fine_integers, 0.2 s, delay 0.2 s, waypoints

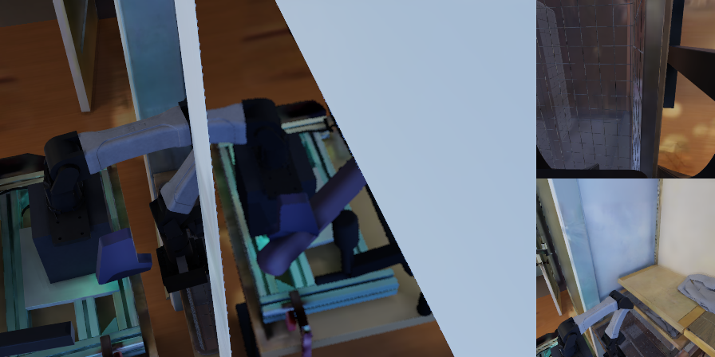R 213 61 -359, 11 0 -99, -99 3 -11, 58. Camera 116 -946 1004, 20 65 -73, 96 -29 0
21321,6107,-35861,-21292,22017,-1209,5825

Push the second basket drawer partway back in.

26063,6229,-35361,-21067,21696,-1716,5793
